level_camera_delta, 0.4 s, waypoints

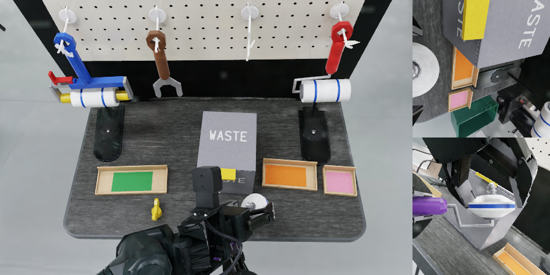R 6 787 202, -27 17 95, 55 84 0, 22. L 66 742 269, 58 60 55, 81 -52 -27, 84. Camera 865, -5 85 52, 100 5 0

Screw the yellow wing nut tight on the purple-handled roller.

R500500500500500500478 L453469477495499505501
